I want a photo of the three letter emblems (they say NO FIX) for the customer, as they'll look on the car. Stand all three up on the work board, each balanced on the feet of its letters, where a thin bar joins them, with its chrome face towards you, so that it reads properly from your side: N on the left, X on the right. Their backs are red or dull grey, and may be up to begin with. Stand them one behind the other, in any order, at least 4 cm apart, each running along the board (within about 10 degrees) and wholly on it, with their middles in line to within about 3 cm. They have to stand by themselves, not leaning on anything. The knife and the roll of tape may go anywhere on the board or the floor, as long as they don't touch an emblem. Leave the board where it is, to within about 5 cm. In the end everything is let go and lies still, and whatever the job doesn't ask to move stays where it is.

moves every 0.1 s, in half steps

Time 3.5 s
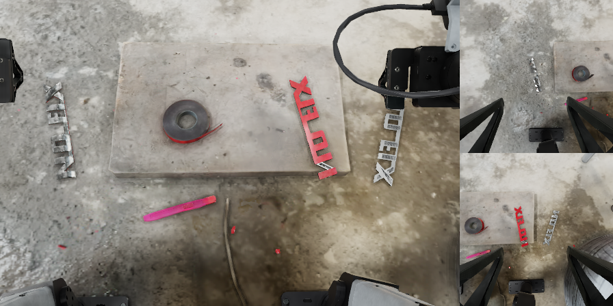C568 R568611320498589546600499505098 L428606317499588548600501500098

R491520509497498500463 L523506501503508505460
R484538516493498500463 L544510503507516510460
R472564530486494500482 L576514503516532518463
R465582540480494502500 L593512500524542527481
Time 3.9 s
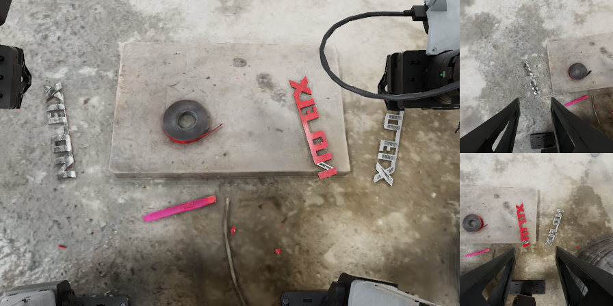C568 R564618323496591541600500509062 L438610319501585552599507486045

R457608550468492500500 L611516497533558536491
R452622554460490499500 L614520498537566545500
R449626556459488495500 L609524498542570551500
R451624555460488492500 L603524500545572556500
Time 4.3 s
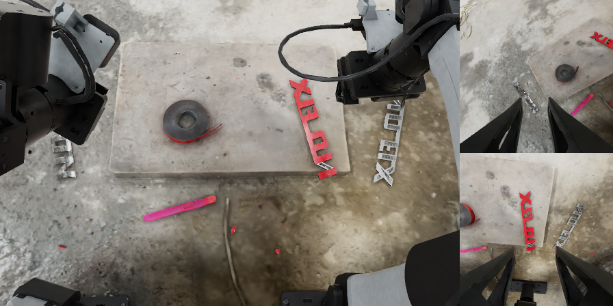C568 R556639331494598518598503518062 L461614320511572569583532454040

R456612549466490490500 L596524500549570558500
R463596548474492491500 L593522500553570561500
R470572548487494492500 L593522500558568561500
R475556547495496493500 L596524500561568562500
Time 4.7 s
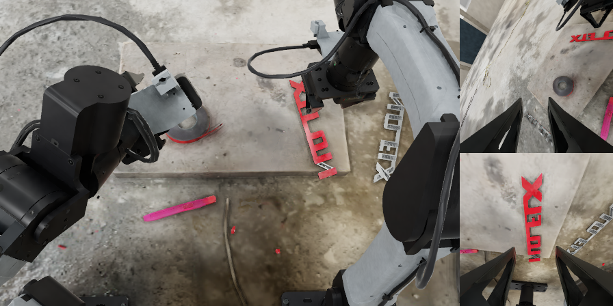C568 R550658335497600498597503523062 L481618320527551582549566443040

R482540537 L599528501567564563500
R489532530 L605530499570562563500
R494516519 L612536499573558561500
R496510508 L619546499573554561500
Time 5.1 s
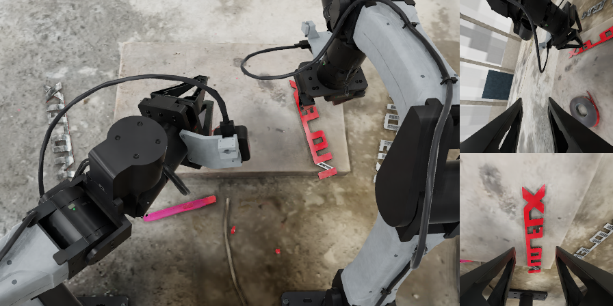C568 R549662339498600500597502524062 L501621321546521586516593468040

R495510503 L624554498572548557500
R495508503 L629554494569546552500
R495508503 L625552492560538543500
R495508503 L621548490554534538500
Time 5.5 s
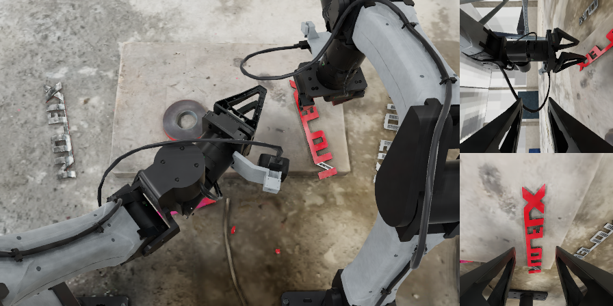C568 R549662339498600500597502524062 L521628322561500580495600504040

R497508502 L606538491544526528500
R498506501 L597520495538522519500
L584492497531516510500
L570484499525514504500
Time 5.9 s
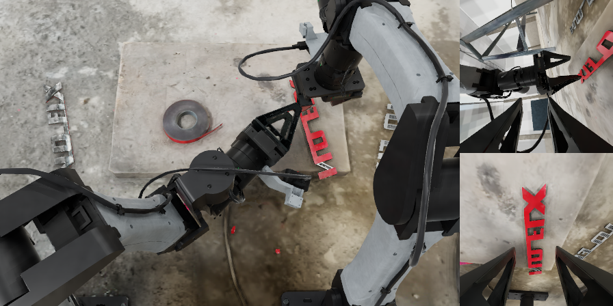C568 R549663340499600499597501523062 L533636322568495573484597521040

L547480496517510500500
L530478498510508497500
L522476497508506497500
L519474496508506494500
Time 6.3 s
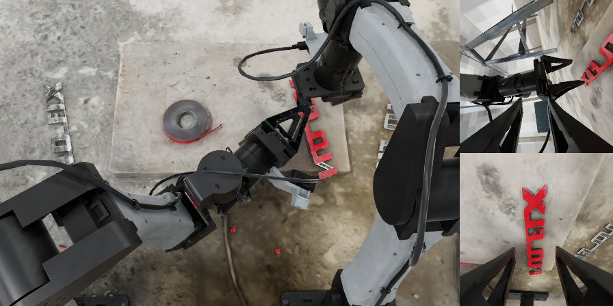C568 R549663340499600499597501523062 L536637322569494572483595524040

L519474496507506495500
L518476497505506494500
L515482497504504495500
L509492499
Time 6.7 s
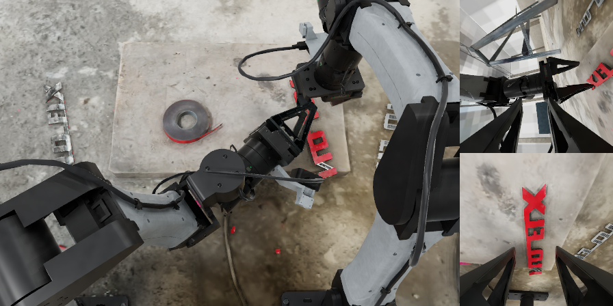C568 R549663340499600499597501523062 L538634322570491571485595527040

L504496499
hold
hold
hold
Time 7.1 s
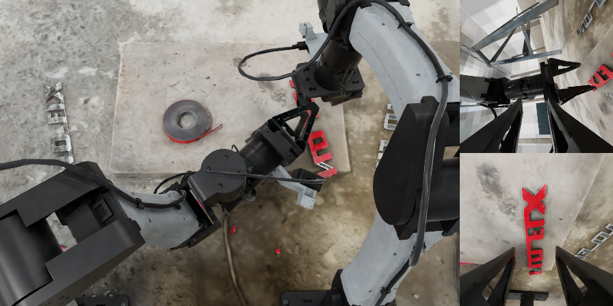C568 R549663340499600499597501523062 L538634322571490570486595527040

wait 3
R498516504 L486502488
R496532508 L473504475
R496546505 L451514456
R498550501496498501500 L437516442
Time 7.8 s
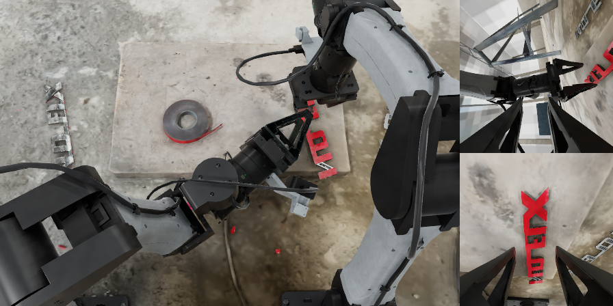C568 R548669341499600500597501524062 L535635318571490569487595528040

R500542497 L435506443
R500536497 L438504451
R500526497 L446508462
R502518499 L451510469
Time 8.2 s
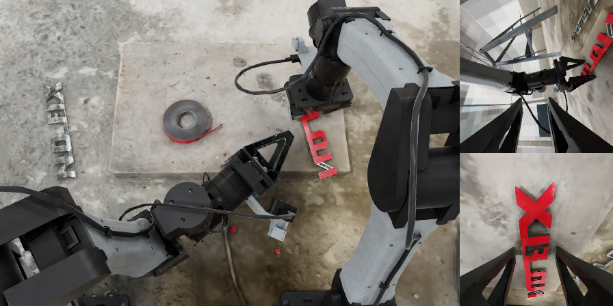C568 R548675341499600499597501524062 L528635310573489568488595528040

R502510499 L464508481500494503500
R500508497 L473504490500494503500
R500508497 L478502496500494503500
R500508497 L479504498500494503500
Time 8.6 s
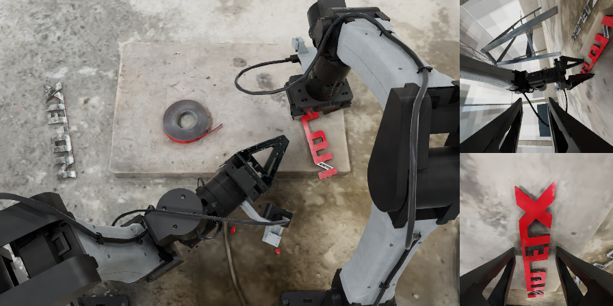C568 R548675341499600499597501524062 L527635308573489568488595529040

R500508497 L480508497498494504500
R500508497 L480510497498494504500
R500508497 L484506499
R500508497 L490504500
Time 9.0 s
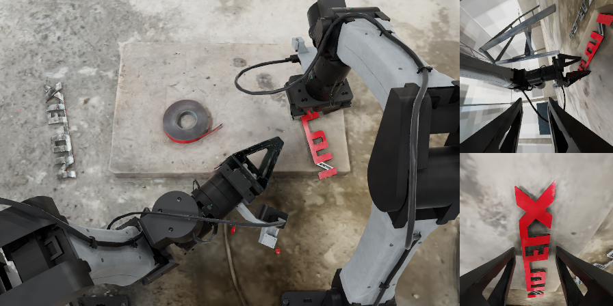C568 R548675341499600499597501524062 L525636308571490569486595528040

R500508497 L496502501
R500508497
R500508497500500500462
R500508497500500500462
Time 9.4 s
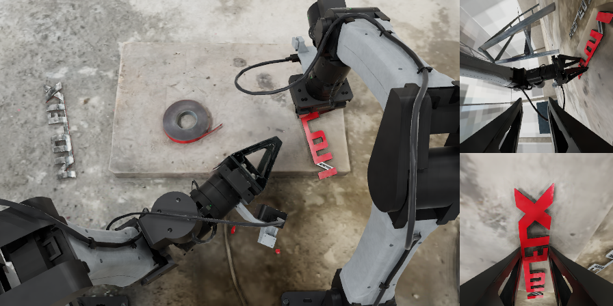C568 R548675341499600500597500524039 L524636308571490570486595528040

R498504494498500501481
R498504494497500502489
R498504494497500502489
R498504494498500501489
R498484494
R498464494
R501436494501516502490
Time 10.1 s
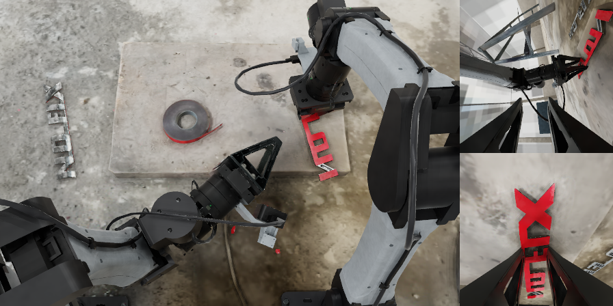C568 R548674339500600497597501523036 L524636308571490570486595528040

R502412499505532504490
R506398508517562507490
R513392508526586509490
R517396500527604510490
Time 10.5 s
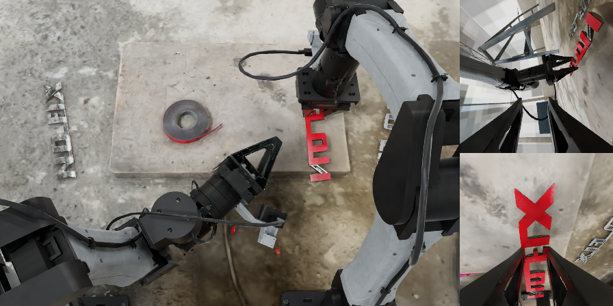C568 R549665337499600499600501497036 L524636308571490570486595528040

R521406492522616514490
R523422481516620516490
R522436472511622519490
R522440469511624522490
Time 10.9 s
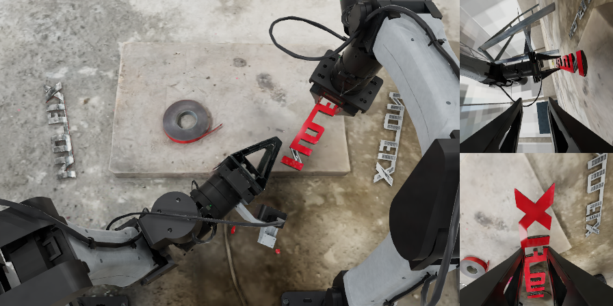C568 R551655335496600508582508444036 L524636308571490570486595528040

R524440468512624524490
R524440468510624525490 L514498512
R524440468509624526490 L527496525
R524442468510620527490 L547488545
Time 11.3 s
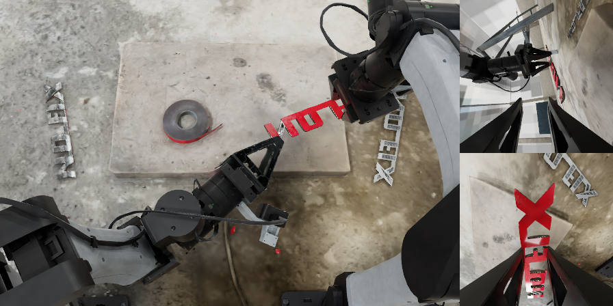C568 R554649331494599516536517408036 L526636309571492570485595527040

R524444465508618529490 L563484558
R524444465508608529490 L560484560
R523446467507598527490 L555486557
R520450469506584523490 L545488546
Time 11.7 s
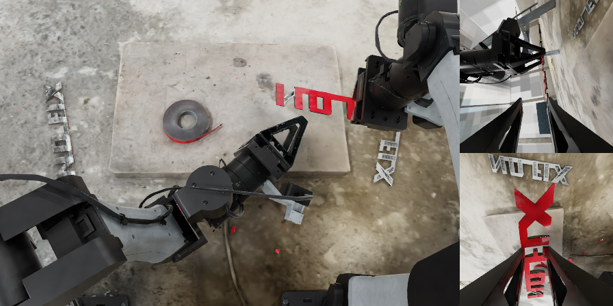C568 R558642328493597522484521404036 L535635317570492570484595527040

R518454470505572521490 L538488539
R517458473506558518490 L525492529
R516460474506548515490 L517494520
R509468481505532511490 L510498515
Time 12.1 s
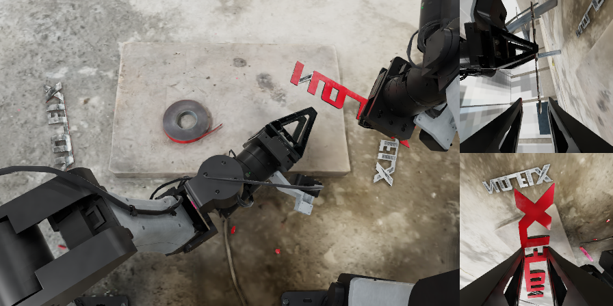C568 R560639325493597524456519412036 L537634320571491570485595527040

R505474487506518508490 L510500515
R504478492506510505490 L510500515
R504480492505506504490 L510498515
R501480492507506503490 L507498510
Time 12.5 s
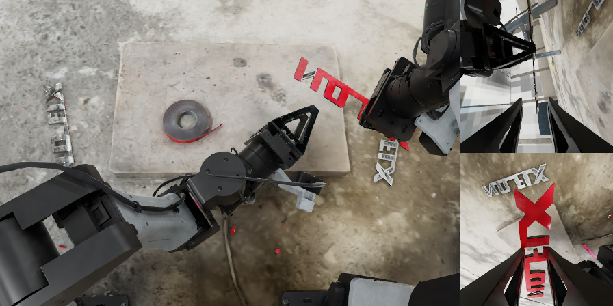C568 R561638324492597525452518414036 L538634321571491570485595528040

R501480492507506503490 L503496505
R503482493506504501490 L502500503
R502490496
hold
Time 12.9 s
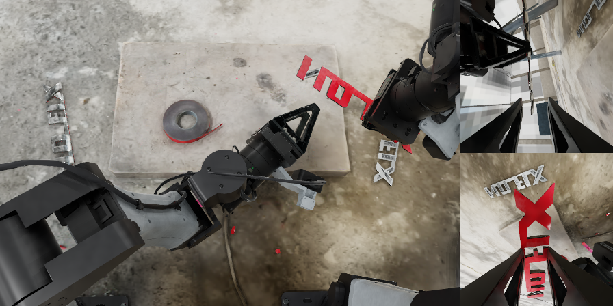C568 R561636323492596527450519416036 L539634321571491570485595527040

hold
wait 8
L513488515
L528480529
L539480541
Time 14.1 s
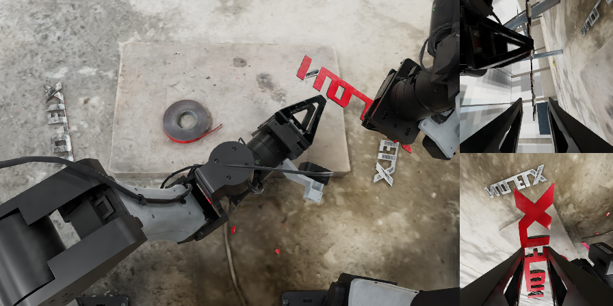C568 R561636323492596527450519416036 L542631325571490570486595528040

L545486542499502498500
L537496535
L530500525
L518504512
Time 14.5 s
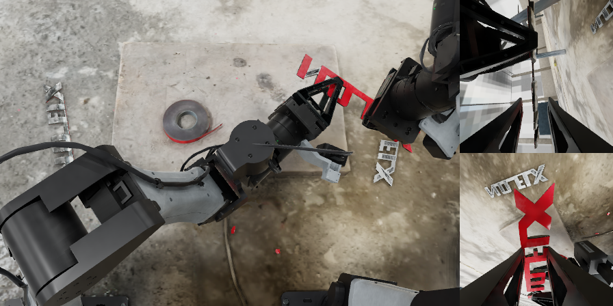C568 R561636323492596527450520416036 L547629331571489570487595528040

L510506503
L504508499
L502508499
L502508499
L502508499
L502506499498502504460
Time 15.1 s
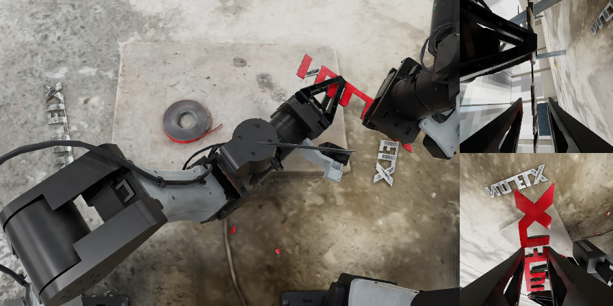C568 R561636323492596527450520416036 L548630331571490570487595527028

L502504499500500503460
L500500500500500500485
L498502501498498501495
L498502501500498503495
L498502501501498502495
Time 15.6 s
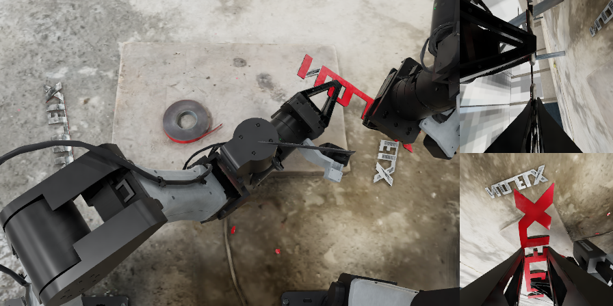C568 R561636323492596527450520416036 L548630331572490569487595527006

R500500500500500500527
R500500500500500500527
R500500500500500500517
hold
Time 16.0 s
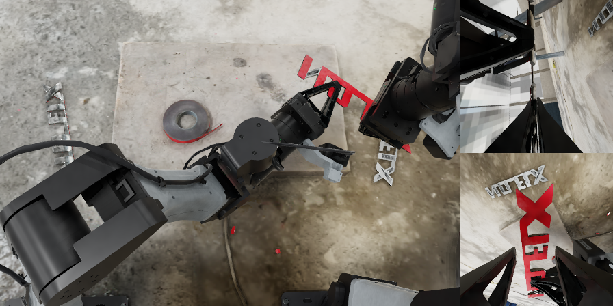C568 R561636323492596527450520416061 L549630331572491569486595527006

hold
hold
R501474492
R504448485
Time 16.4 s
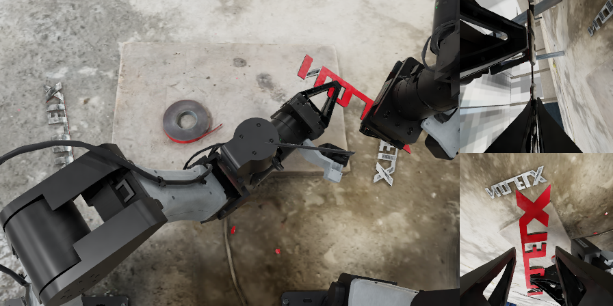C568 R561633322492596526450519416061 L549630331572491569486595527006

R521432471504484495500
R538432456505470489500
R557476442507440478500 L488510496488502504495
R566518438511418470500 L478520493477504506495
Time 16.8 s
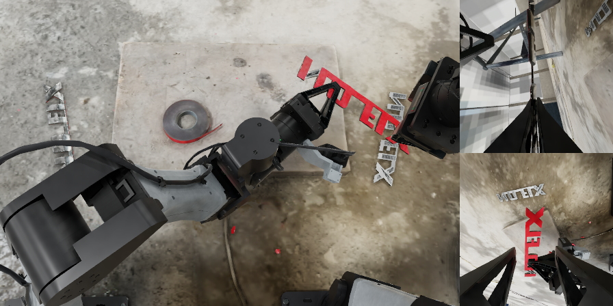C568 R568624314495596528461524411061 L548633331572496570483596524006

R565562444504398465500 L465522488459504507495
R560588460498388462500 L453506482449502504495
R550600491494380460500 L449496477437500501495
R542604507492380461500 L451498476426498499495
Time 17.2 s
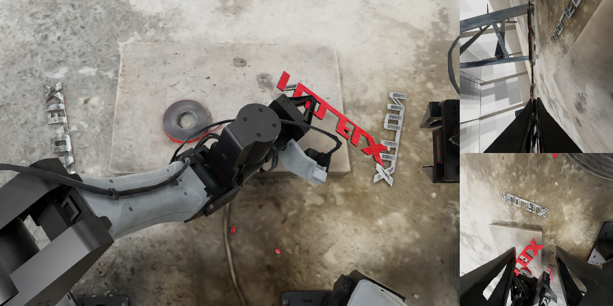C568 R579635309500595531513531406061 L540643329567530568467594491006

R533600526491380460500 L457498477414490497495
R528604536487382460500 L467482482414482493495
R524606544482388461500 L475466486414472490495
R520606545481394462500 L478470486414466490495
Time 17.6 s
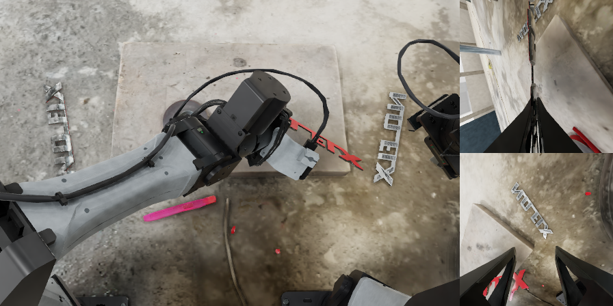C568 R586647317503595532565522428061 L530649326552569550460572443006

R515604546480402465500 L482480488415458491495
R513602542480410468500 L484506487413454498495
R510600532480426475500 L482528486415448504495
R506596523481440480500 L484530487419446506495
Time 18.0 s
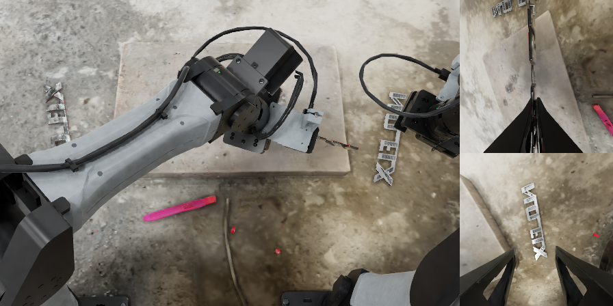C568 R590659327505595530591508460061 L523651324533591524474533409006

R502584506484460487500 L487530489429446507495
R495576493487474492500 L491534491437448505495
R492558486488484496500 L500546490457462501495
R488546484487490499500 L507554493472474495495
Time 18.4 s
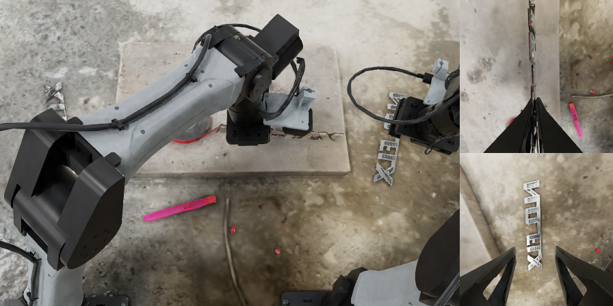C568 R591666329506596529596503471061 L521659324523597504496505400006

R490536485490494500500 L507548490484486494495
R491534487490494500500 L502550486485492496495
R490534485490496500500 L496550481484494499495
R491532487490496500500 L496546481486496498495
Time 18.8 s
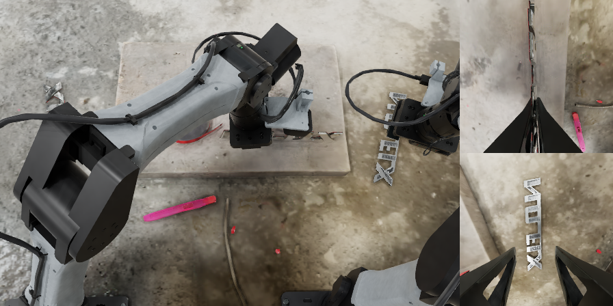C568 R591668328506596527596502472061 L522665325524597503500503400006

R492528489491496501500 L496536481489496498495
R497516492 L496530481489498498495
R498506497 L496528481489498498495
L497530482489498498495
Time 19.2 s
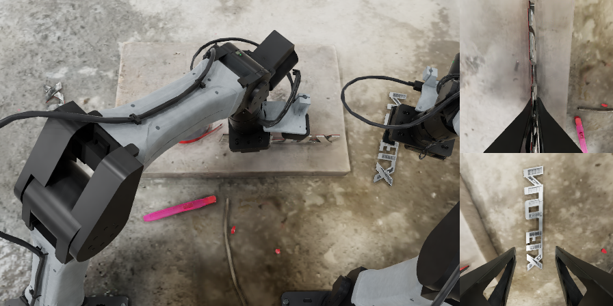C568 R590670327505597524596501473061 L522668325524597503500503400006

L496526481487498499495
L494520482487498499495
L494520482487498499495
L494520482488498501495
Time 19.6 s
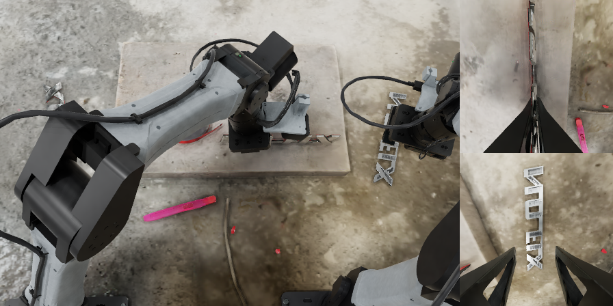C568 R590670327505597524596501473061 L522668325525597503500503400006

L494520482488498501495
L494520482488498501495
L494518482490500500495
L494518485491500501495
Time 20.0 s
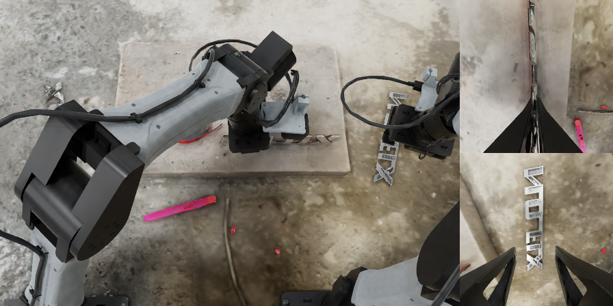C568 R590670327505597524596501473061 L522669325526597502501502400006

L494518485492500503495
L494516485492502503495
L494516485492500503495
L495516486494500502495
L495516486494500502495
L494516485492500503495
L494516485492502503495
L495516486492500503495
L496516488494500502495
L496516488494500502495
L495516486492500503495
L496510491492502503495
L500504497494500502495
L500504497494500502522
L500504497494500502522
L503500500497502500514
L500500500500500500500
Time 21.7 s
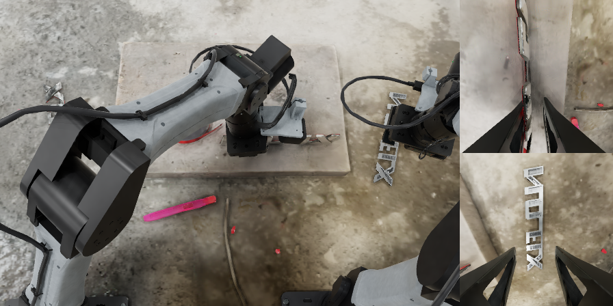C568 R590670327505597524596501473061 L521671323523597497501497400027

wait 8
L501496504
L500494510
R500518503 L500488514
R499536506 L503480518
R498552504 L503468518
R496560501 L503456518
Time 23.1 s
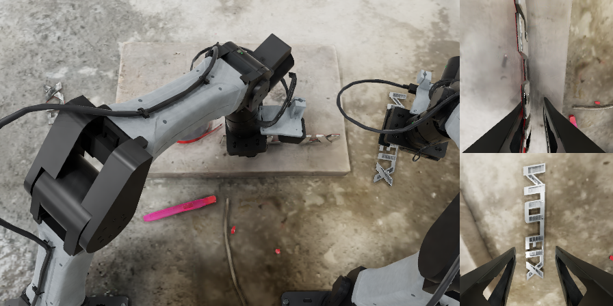C568 R590676328506596526597501474061 L520671322521598494502493400027

R496552498 L506436523507500495500
R498544497 L513418528511500492500
R499532496 L515388531518506484500
R500526497 L513366528524510478500
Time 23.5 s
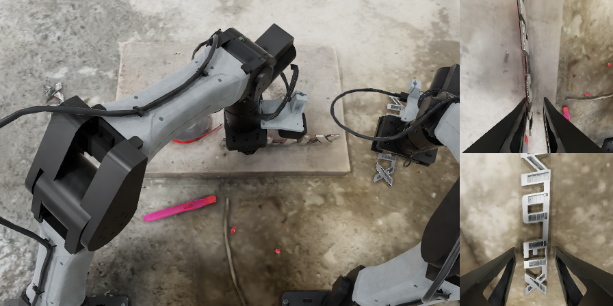C568 R590682328506597525597501474061 L519665322519598491502490400027

R499516498 L495366521546528458500
R499510498 L482364516568544437500
R499508498 L458380496581556438500
R500508497 L454406484585562447500
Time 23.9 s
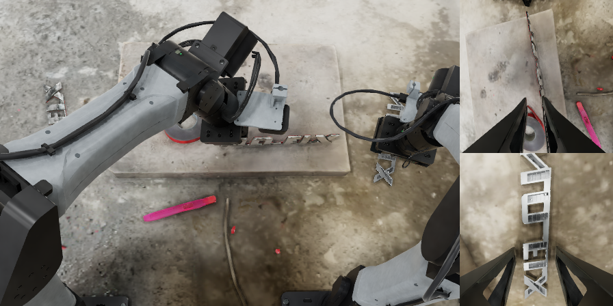C568 R590683328506597525597501474061 L514652324547587516487525404027

R500508497 L457434477588562462513
R499508498 L458446476591560469513
R499508498 L462444478588552479507
R499508498 L465442478586546483500
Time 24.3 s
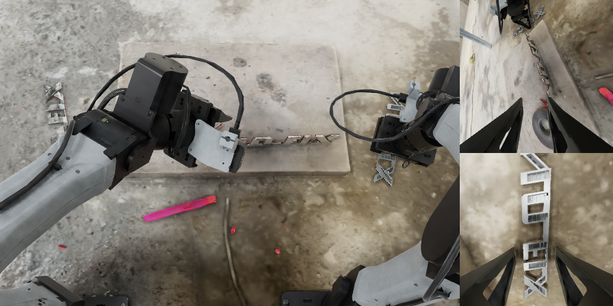C568 R590683328506597525597501474061 L506649320567565536473566430039

R500508497 L472444481578538489500
R500508497 L471448484569532493500
R500508497498500501462 L476450487558526495500
R500508497497500500462 L479448491551520496500
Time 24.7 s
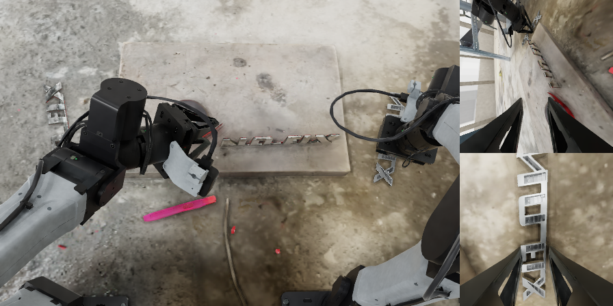C568 R591683329508596526596499474039 L500648318574551543468584456040

R494506495498500504481 L491450494537514496500
R493508493498500504489 L499452498527510496500
R493506493498500504489 L502454503519506496500
R493506493498500504489 L501456504518504497500
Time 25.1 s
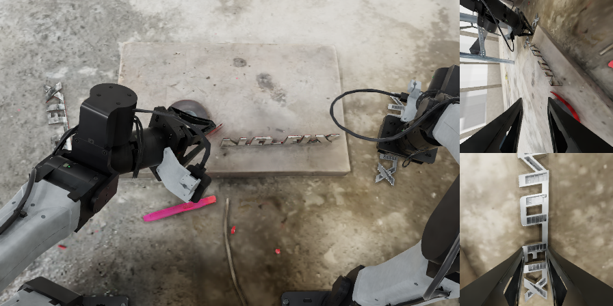C568 R591683329508596526596499474036 L499648317576548543466586463040

R493486493 L501456504517502496500
R493466493 L501456504517502496500
R492428496498496504490 L501462504514502495500
R491392501501492504490 L502474506509500496500
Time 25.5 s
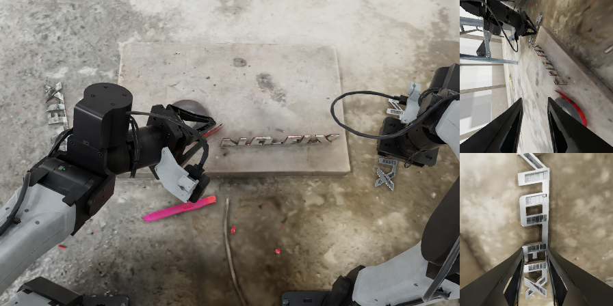C568 R589681324504598517596501474036 L499644317577545545467589468040

R459370507509474509490 L502482506
R428356517518456512490 L501488504
R387374510518436519490 L501490504
R362396503517424527490 L501490504
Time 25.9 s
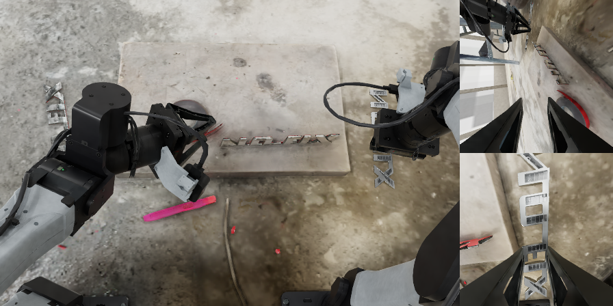C568 R576666321492599513599509494036 L499643317577544545467589469040

R348418493514416534490 L501492504
R344424488512412538490 L501492504
R344422488513414540490 L501492504
R348422490515418541490 L501494504
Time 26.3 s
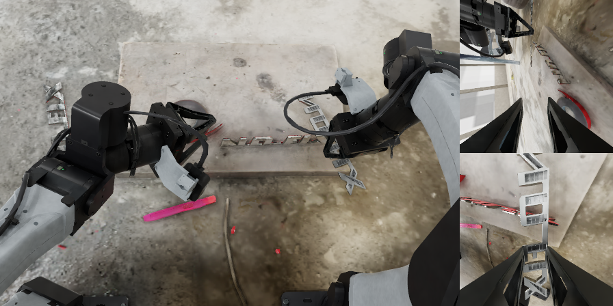C568 R552660315471596499590527535036 L499643317578543546468590470040

R361428491515430538490 L501496502
R371436488511442536490
R390446490509456530490
R403450491507466527490
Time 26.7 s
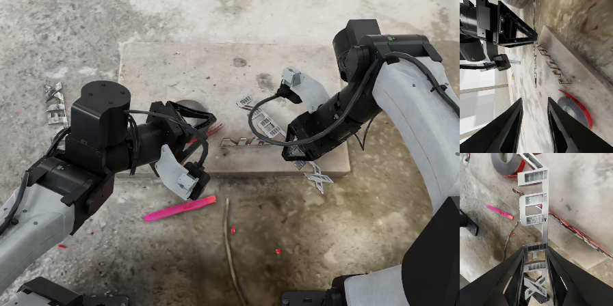C568 R533655312460591489570539560036 L499642317578543546468590470040

R425452495507478520490
R439454497506484518490
R460460502508492514490
R475464506506496513490
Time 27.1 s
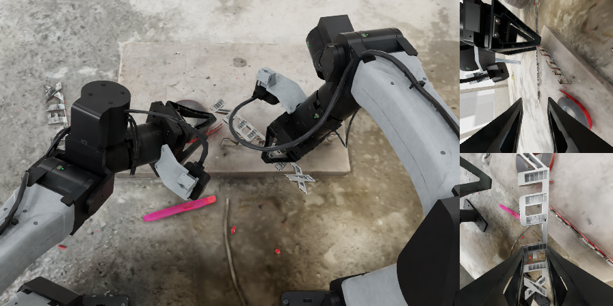C568 R525653310457589485563542566036 L499642317578543546468590469040

R485466506507500510490
R486468508507500510490
R489468508507500510490
R489468508507500510490
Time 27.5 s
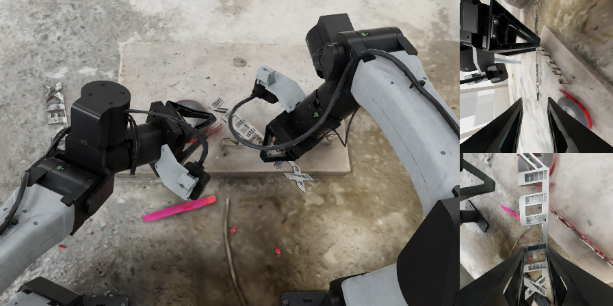C568 R524652311455588485562543566036 L499642317578543546468590469040

R489472505506500508490
R494480502505500504490
R497486500
R500490500
